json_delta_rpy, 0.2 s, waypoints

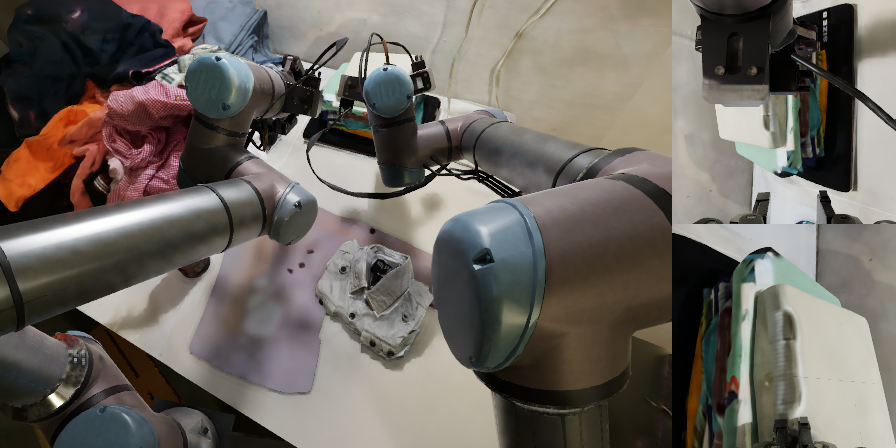R 769 86 159, 73 12 -67, 68 -14 72, 9. L 639 231 258, 73 -5 -68, -67 15 -73, 33. Camera 71 1 764, 49 18 -85, 19 -98 -9

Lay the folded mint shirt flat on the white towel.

{"right": {"position": {"x": 0.0, "y": 0.0, "z": 15.0}, "rotation": {"roll": 0.5, "pitch": -0.5, "yaw": -0.5}, "grip": 0.00}, "left": {"position": {"x": 2.3, "y": -1.6, "z": -2.0}, "rotation": {"roll": -0.1, "pitch": 0.0, "yaw": -0.1}, "grip": 0.37}}
